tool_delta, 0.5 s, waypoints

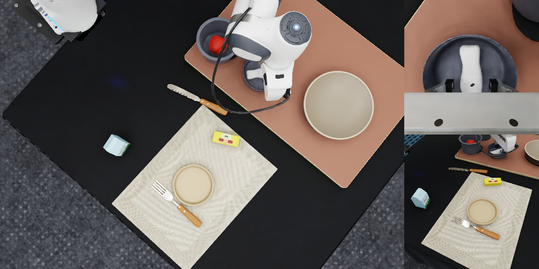R 183 835 264, -1 100 0, -8 0 100, 49. Camera 880, -1 100 9, 100 1 0

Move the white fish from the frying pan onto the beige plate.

R499499514500500500451
